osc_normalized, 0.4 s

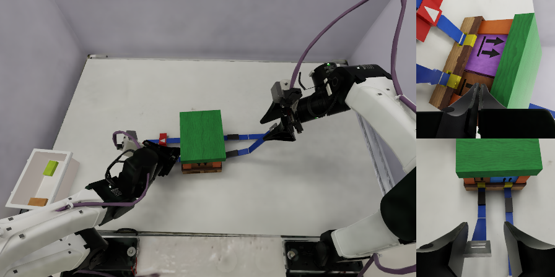R 305 -146 187, -6 86 -50, 100 8 1, 47. L 277 107 95, 83 -22 -50, 37 -46 81, 0. Camera 9 3 706, 45 1 -89, 2 -100 -1

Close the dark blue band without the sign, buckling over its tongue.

[-0.003, 0.000, -0.002, -0.006, -0.004, 0.000, -0.04, 0.000, 0.000, 0.000, 0.000, 0.000, 0.000, 1.00]
